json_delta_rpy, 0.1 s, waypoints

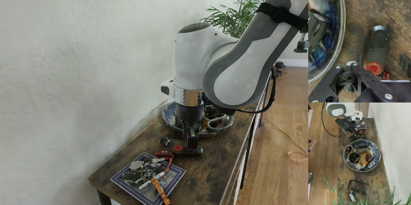R 572 2 47, 7 -11 -99, -57 81 -13, 62. Camera 370 433 421, 54 -72 -43, -82 -57 -7

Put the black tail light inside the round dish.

{"arm": {"position": {"x": -1.3, "y": 0.1, "z": 0.1}, "rotation": {"roll": 0.1, "pitch": 0.4, "yaw": 0.3}}}
